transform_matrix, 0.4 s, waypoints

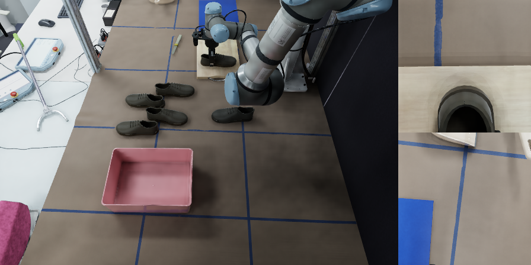R 391 -834 201, 2 -2 -100, 10 -100 2, 88. L 361 -49 36, 0 0 -100, 4 -100 0, 61. Camera 382 1123 1031, 2 -57 -82, -100 -3 -1
right matrix: 0.995 0.095 0.023 0.391 0.096 -0.995 -0.018 -0.834 0.021 0.020 -1.000 0.201; gripper: 0.088
left matrix: 0.999 0.037 -0.001 0.361 0.037 -0.999 -0.002 -0.049 -0.001 0.002 -1.000 0.036; gripper: 0.061

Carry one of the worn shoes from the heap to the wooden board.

left matrix: 0.999 0.037 -0.002 0.361 0.037 -0.999 -0.002 -0.049 -0.002 0.002 -1.000 0.040; gripper: 0.073
